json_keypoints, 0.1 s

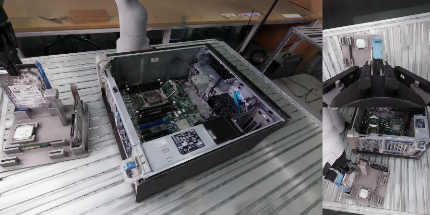R 392 -185 199, 0 0 -100, -90 -44 0, 23. Camera 669 199 492, -66 -1 -75, -19 97 15
{"arm": {"points": [392.6, -185.1, 318.9, 411.8, -175.3, 198.9, 373.2, -194.4, 198.9]}}

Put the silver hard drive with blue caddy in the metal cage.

{"arm": {"points": [395.0, -184.8, 371.6, 407.2, -178.4, 251.5, 381.8, -190.8, 251.6]}}
